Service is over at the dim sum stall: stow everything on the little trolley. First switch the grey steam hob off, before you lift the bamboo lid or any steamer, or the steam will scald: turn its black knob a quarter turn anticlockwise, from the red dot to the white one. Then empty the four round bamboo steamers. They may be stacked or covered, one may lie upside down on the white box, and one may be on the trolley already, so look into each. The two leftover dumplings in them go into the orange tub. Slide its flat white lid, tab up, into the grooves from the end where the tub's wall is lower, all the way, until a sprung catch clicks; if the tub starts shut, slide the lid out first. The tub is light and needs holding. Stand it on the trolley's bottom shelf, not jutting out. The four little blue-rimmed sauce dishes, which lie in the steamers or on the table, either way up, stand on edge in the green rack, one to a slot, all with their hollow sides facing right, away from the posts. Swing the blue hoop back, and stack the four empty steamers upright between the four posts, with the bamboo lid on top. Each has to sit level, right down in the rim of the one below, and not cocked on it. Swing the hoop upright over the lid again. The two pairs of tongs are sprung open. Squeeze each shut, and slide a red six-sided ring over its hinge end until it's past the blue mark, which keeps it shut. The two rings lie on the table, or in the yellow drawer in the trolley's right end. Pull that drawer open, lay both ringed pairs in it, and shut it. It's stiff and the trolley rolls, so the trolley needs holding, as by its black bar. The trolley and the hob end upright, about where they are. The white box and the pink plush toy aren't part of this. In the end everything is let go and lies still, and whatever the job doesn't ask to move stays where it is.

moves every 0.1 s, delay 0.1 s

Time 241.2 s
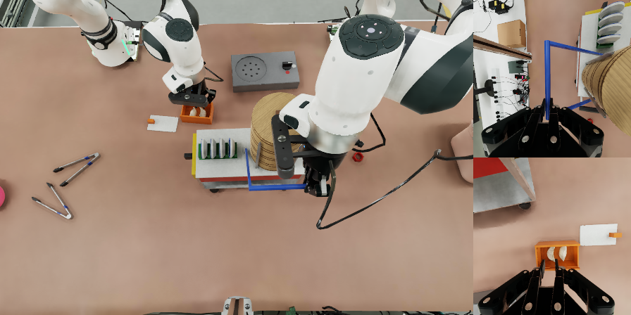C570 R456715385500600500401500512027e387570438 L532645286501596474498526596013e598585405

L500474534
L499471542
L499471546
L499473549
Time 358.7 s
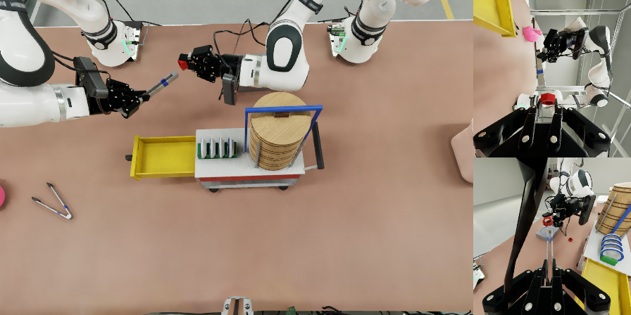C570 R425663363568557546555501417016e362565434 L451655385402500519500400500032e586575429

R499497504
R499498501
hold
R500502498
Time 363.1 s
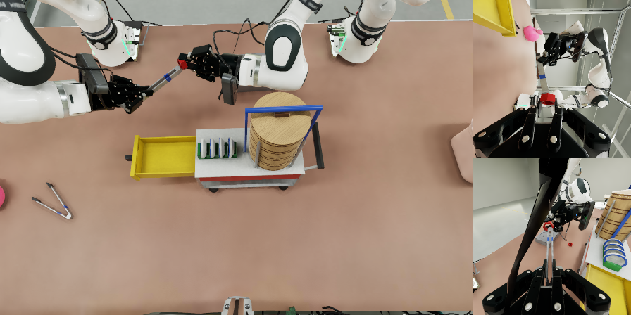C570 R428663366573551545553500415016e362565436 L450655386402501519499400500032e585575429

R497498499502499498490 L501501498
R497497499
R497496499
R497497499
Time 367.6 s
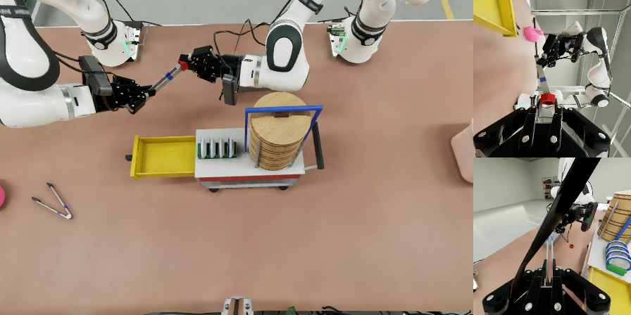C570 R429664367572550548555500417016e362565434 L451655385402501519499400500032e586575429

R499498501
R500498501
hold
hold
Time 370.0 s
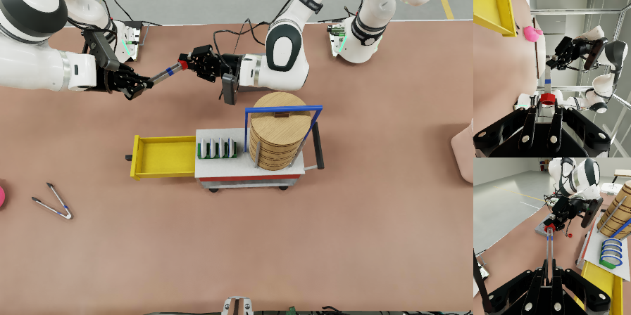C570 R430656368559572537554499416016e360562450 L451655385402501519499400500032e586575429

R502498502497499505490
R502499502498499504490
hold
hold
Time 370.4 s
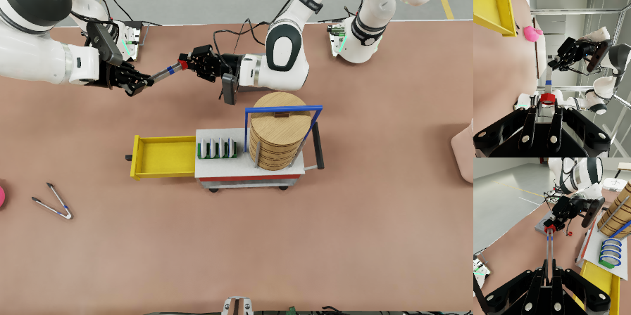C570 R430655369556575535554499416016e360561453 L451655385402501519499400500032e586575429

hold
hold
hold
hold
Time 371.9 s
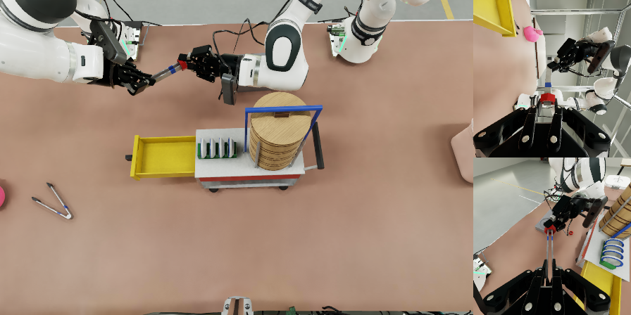C570 R431655369554576535555500416016e360561453 L450655385402501519499400500032e585575429

R510501506493501510490
R509502506491501513490
R508503506489501514490
R507504506489501515490 L501498500
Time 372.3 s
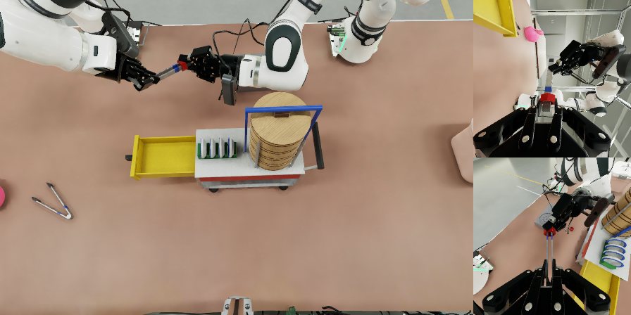C570 R434655371545584530555501416016e360561456 L450655385402501519499400500032e585575429

R506505506489501515490 L501498500
R505506505489501516490 L501498500
R505507505489501516490 L501498500
R505507505489501516490 L501498500
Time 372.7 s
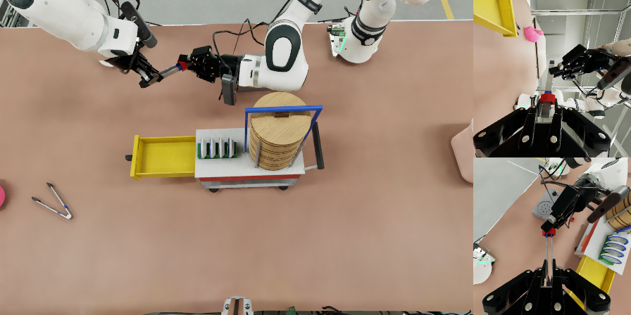C570 R436655372530593520555500416016e360561461 L450655385402501519499400500032e585575429

R505507505489500515490 L501498501
R505507505490500515490 L501498501
R505507505490500514490 L501498501
R508507506493500511490 L501498501
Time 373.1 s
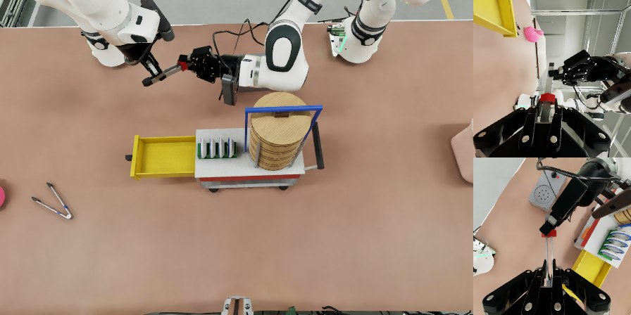C570 R437655373513599508554499416016e362561464 L450655385402501519499400500032e585575429

R510506508495500508490 L501498501
R512505508498500505490
R512504508
R510504507
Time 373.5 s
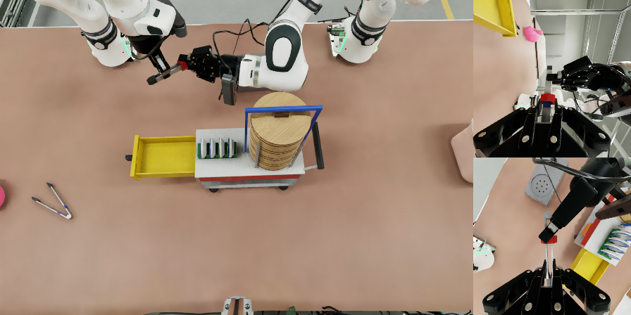C570 R440656375505600502554499416016e363561466 L450655385402501519499400500032e585575429

R510504506
R510504506
R511504506
R509504505
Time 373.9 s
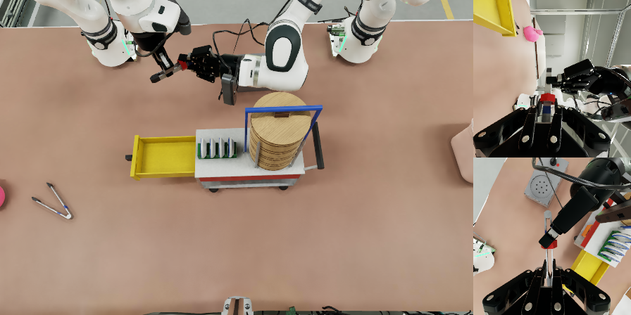C570 R442656376505600501554498416016e363561466 L450655385402500519500400500032e585575429

R509504505
R509504505
R508505504
R507505504
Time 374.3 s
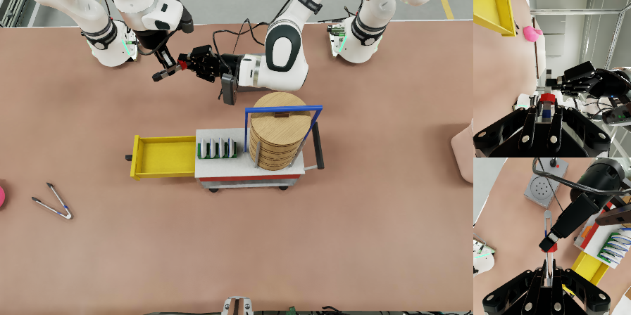C570 R443656377505600501554498416016e363561466 L450655385402500519500400500032e585575429

R506505503
R505505502
R505505502
R505505502
R504505502
R503505501
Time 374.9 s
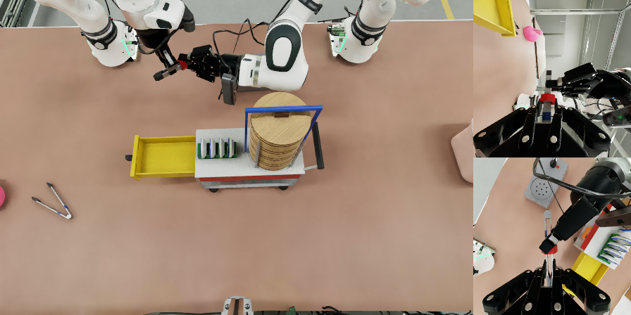C570 R444656378505600500554498416016e363561466 L450655385402500519500400500032e585575429

R502505500
R501503500
L499498499
L499497499
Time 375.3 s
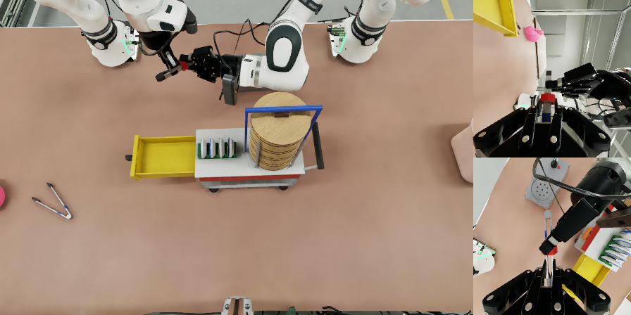C570 R445657378504600502554499416016e364561465 L451656385402501519499400499032e586575429

L499497500
L499497500
L499498500
L499498500
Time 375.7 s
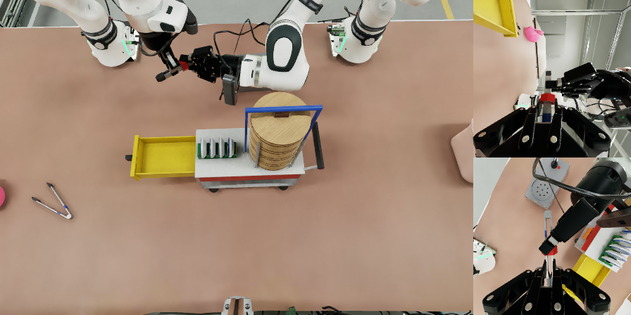C570 R445657378504600503554500416016e364561464 L451655385402501519499400499032e586575429

L498498500
L498498500500501501528
L499498500500501501528
L498498500500501501528
L499501500500501500521
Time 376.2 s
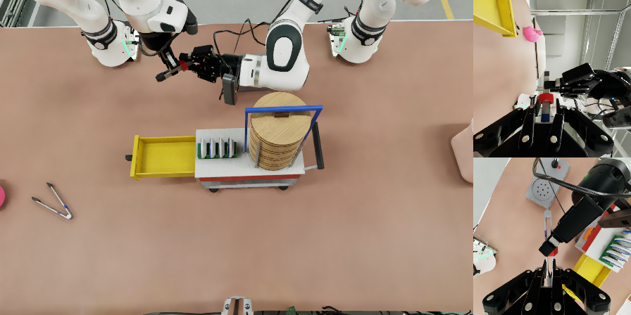C570 R445657378504600503554501416016e364561464 L451654385402500519500400500046e586575429

L500506502501501499507
R500498498 L500509502
R500498498 L500509502
R500498499 L500508502
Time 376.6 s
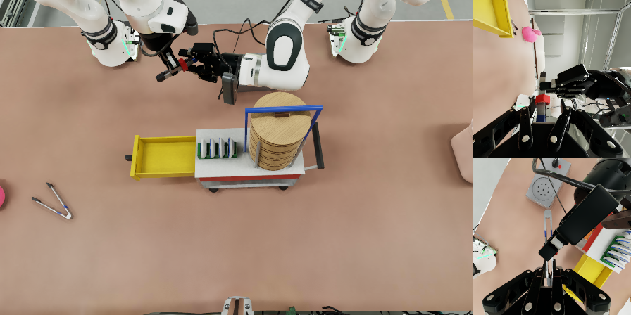C570 R445657379503600503554501416016e364561464 L451653385402500519500400501060e586574429

R500498499 L500508502
R501498499 L500507501
R501498499 L500505501
R500498499 L500503501
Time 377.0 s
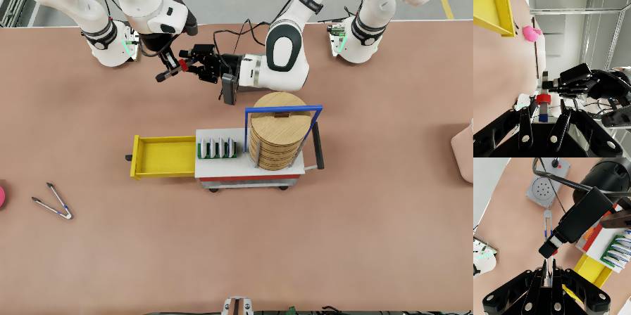C570 R445657378503600503554501416016e364561464 L451654385402501520499400500060e586575429

R493498495 L508500499
R486499491 L517499497
R476499484 L529500493500498497500
R468500479 L540501491500497494500
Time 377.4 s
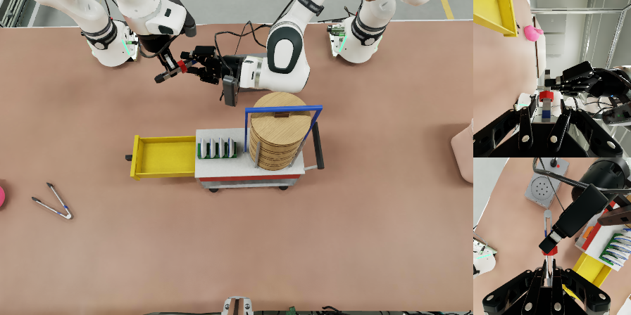C570 R443657377504600503553501415016e364561464 L452656384402501520499400499060e586575428

R466503474499501499490 L538502492499495488500
R467506471499503498490 L532502493499493482500
R474511469499506498490 L524503495498491477500
R481516468500508497490 L518502498498491476500
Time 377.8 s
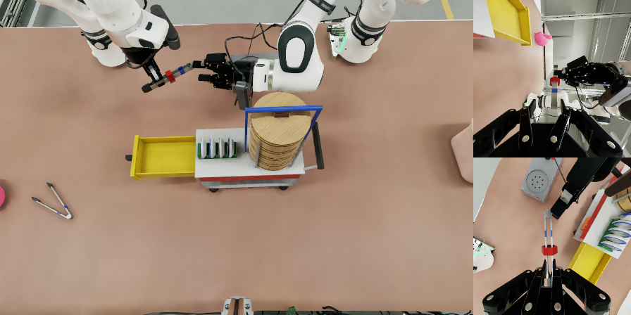C570 R434659368506600503549500413016e364561462 L461660379402513516486401499060e590572430

R488521466501509496490 L516504501499492476500
R494525465502511496490 L516508503500492476500
R497528463503513495490 L519512502501493476500
R500528463504514495490 L520513502502493476500
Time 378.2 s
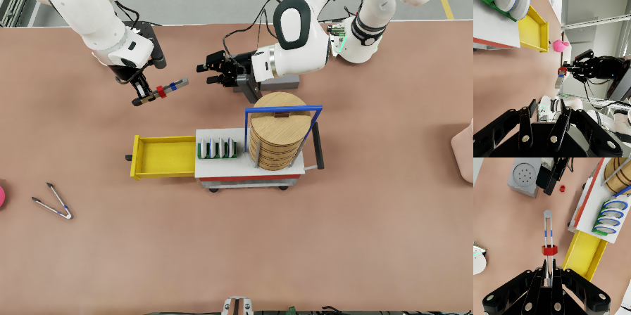C570 R428663359509600500539497408016e364561458 L466663378408538509461408497060e594568436

R501527462504515495490 L522514503504493476500
R502524461504515494490 L523513505505493476500
R503523460504515494490 L525513507505492477490
R503523459504515494490 L527513510505491478490
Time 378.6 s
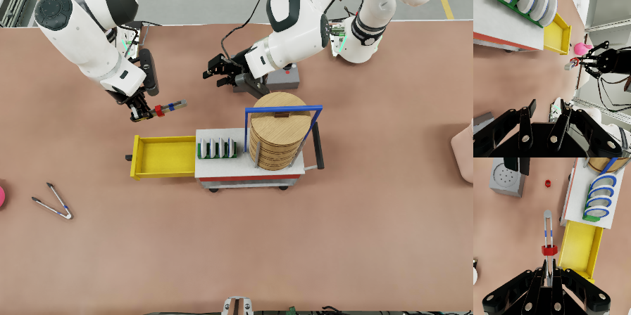C570 R425672349513599500525497403016e366562449 L471670378421561507438422490060e595567439

R503523459504515494490 L529513512505490479490
R503523458504514494490 L530512514504489479500
R504521463503512495490 L530510515503487480500
R505518468503510496490 L530508515502486481500
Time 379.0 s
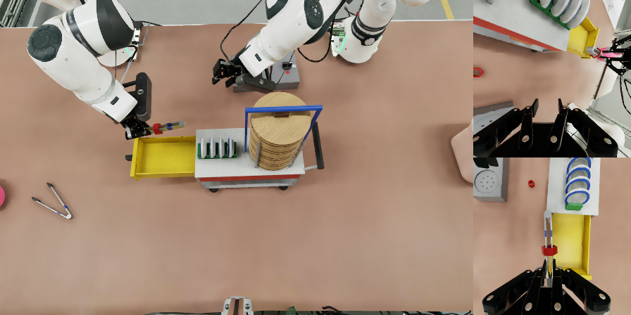C570 R423678338518598499510497401016e367564440 L479676380439579506422441479050e596567441

R507512478502507497490 L530508515500485482500
R508506487502504497490 L530509514498485482500
R509501492502502498490 L529513511496485482500
R508499495 L528517510494486483500
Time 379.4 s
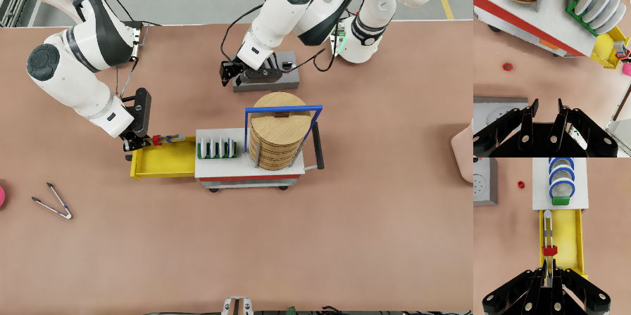C570 R423682333519598499503498400016e368566434 L487682383459591498414461467050e598566443

R507499495 L528523508493488483500
R507500496 L527527507492489483500
R506501498 L525530505491491483500
R505502499 L522534503490492484500
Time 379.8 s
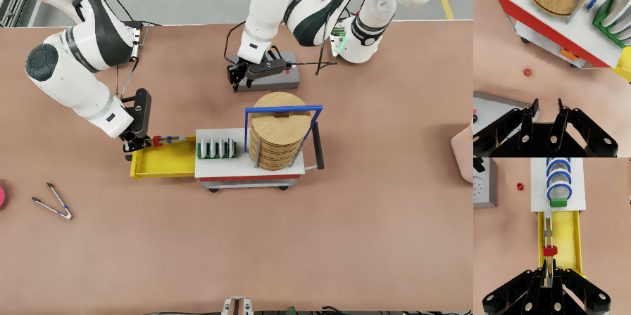C570 R424681332520598498502498400016e368566433 L497690385479597486413475458050e598566443

R503502500 L518537501490494484500
R502502500 L516538500490494484500
L515538498489495484500
L511535496489495485500
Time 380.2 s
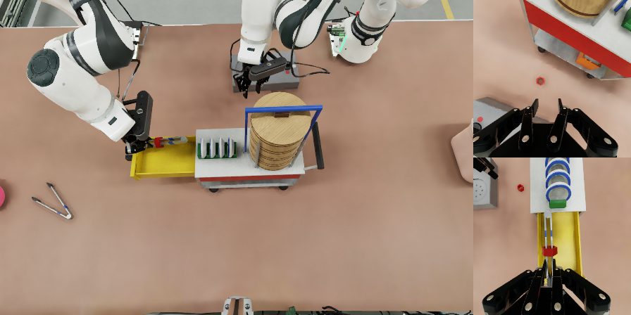C570 R425682331521598500502500400016e368567432 L506702385499597475412487453050e592568442

R499499501 L503525497492497490500
R499498501 L500520497493498491500
R499498501 L500516496494498492500
R499498501 L501514495494498493500
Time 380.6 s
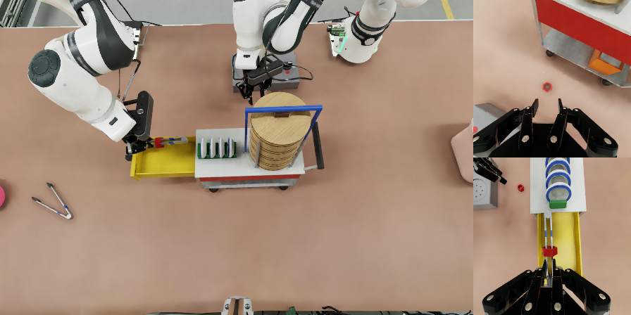C570 R425682331521598500502500400016e368567431 L510711385513594467413495451050e585571440

R499499501 L499512497494499494500
R499499501 L497509498495499495500
R499499501 L496507499496499496500
R499499501 L496506499496500497500
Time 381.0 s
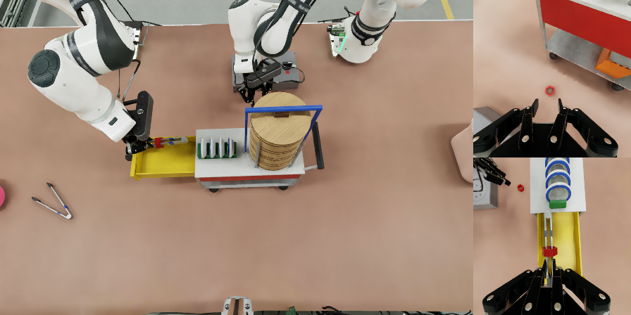C570 R425682331521598500502500400016e368567431 L513716384520591463414498449050e580574440

R499499502 L496506499496500497500
R499499502 L497506499496500497500
R499499502 L497506500496500497500
R499499501 L495504500497500498500
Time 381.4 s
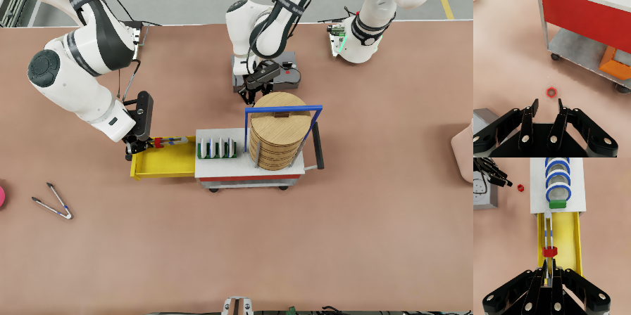C570 R425682331521598500502500400016e368567431 L514718383524589461415500448050e578575440

R499499501 L493502500
R499499501 L492500500
R499499501 L492498500
R499499502 L493497500
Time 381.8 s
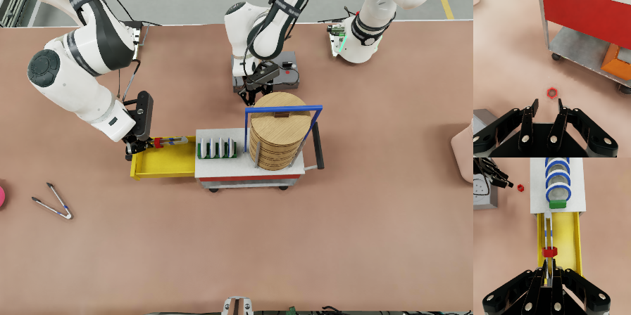C570 R425682331521598500502500400016e368567431 L515719383526588460415501447050e576576440

L493497501
L494498501
L496499501
L498500501
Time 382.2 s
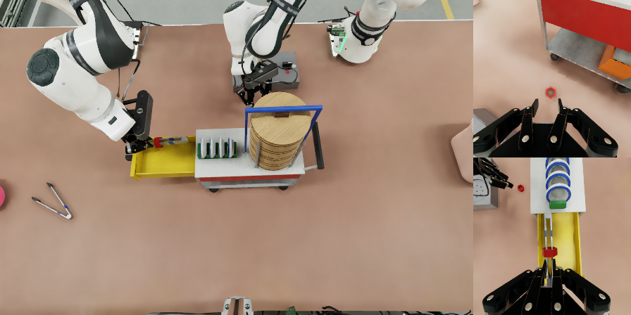C570 R425681331521598500502500400016e368567432 L513719383525588459415500448050e576577440

hold
hold
hold
hold
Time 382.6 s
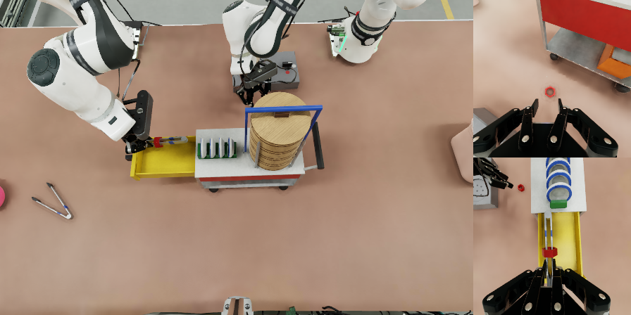C570 R425682331521598500502500400016e368566432 L513719383525588459415500448050e575577441

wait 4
R500504499499500505490 L502506496
R501508499499500510490 L504511492
R500514498499500518490 L506518488
R500518498499499523490 L507524485
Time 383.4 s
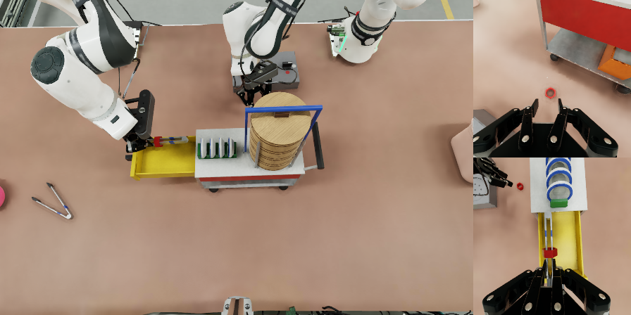C570 R424682332516599500501500400016e369567432 L514720382526587458415500448050e575577440

R502521494499499525490 L507528485
R503522489499499524490 L506529486
R508519484500499518490 L505527488
R513515482500499512490 L503524489
